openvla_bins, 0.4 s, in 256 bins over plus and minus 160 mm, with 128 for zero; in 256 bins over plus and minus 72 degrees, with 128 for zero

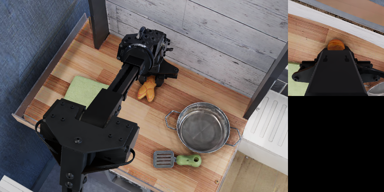R 15 -35 829, 0 37 93, 99 14 -6, 20. Camera 769, 0 -37 -93

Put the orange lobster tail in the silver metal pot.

135 122 104 127 130 134 37
